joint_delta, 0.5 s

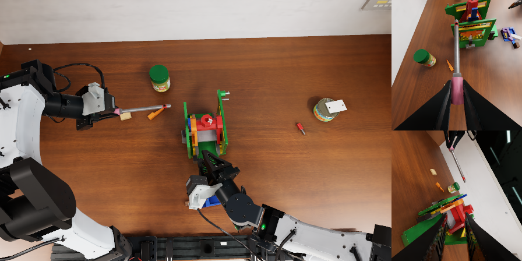R joints 64 74 14 48 34 -51, 231 10 159, 86 49 -18, 40 -40 83, 31. L joints 19 108 92 -77 43 108, 362 256 182, 20 -66 -72, -98 -11 -17, 18. Camera 67 31 785, 36 0 -93, -2 -100 -1

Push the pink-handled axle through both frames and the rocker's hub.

R519565486552569612501 L496522416510498532482
